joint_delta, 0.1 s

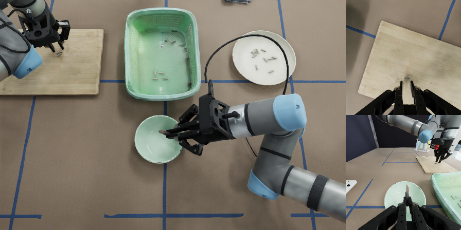R joints 29 -58 68 0 117 5, 401 -25 79, 1 82 -57, 100 -1 0, 11. L joints -55 -136 -53 -114 -125 114, 702 333 37, 0 0 -100, -33 94 0, 25. Camera 189 -18 796, 35 -1 -94, -1 -100 1

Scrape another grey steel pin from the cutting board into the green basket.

R500500500500500500489 L503500506494501498501
